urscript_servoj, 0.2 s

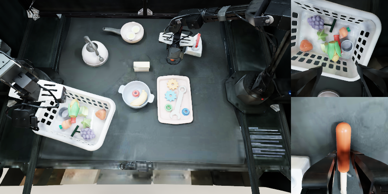R joints -33 17 19 0 54 -111, 205 -143 14, 0 -1 -100, 18 98 -1, 18. L joints -34 -29 34 -1 85 56, -113 302 187, 0 0 -100, 3 100 0, 62. Camera -318 -13 784, 35 0 -94, 2 -100 0
servoj([-0.5716, 0.3024, 0.3235, 0.0029, 0.9442, -1.9456]) # right
rq_move(181) # right
servoj([-0.5979, -0.5107, 0.5900, -0.0232, 1.4802, 0.9849]) # left
rq_move(5) # left

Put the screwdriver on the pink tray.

servoj([-0.5719, 0.2753, 0.3064, 0.0032, 0.9890, -1.9455]) # right
rq_move(255) # right
rq_move(1) # left
